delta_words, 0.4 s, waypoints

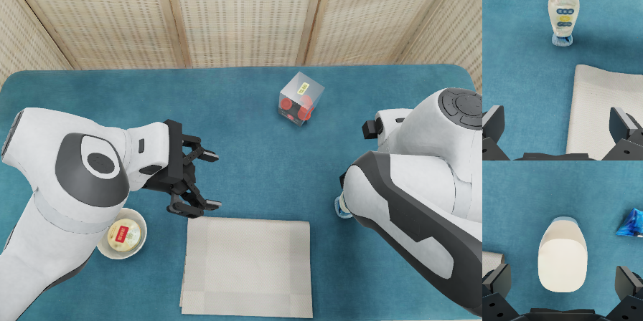R 275 688 220, -1 100 1, 100 1 8, 85. L -45 610 205, 71 71 5, 8 -1 -100, 85. Camera 863, 1 93 38, 100 -1 0

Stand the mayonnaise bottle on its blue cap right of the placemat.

R up 29 near 2 tipaway 0 open 1 L near 1 tipaway 0 close 1
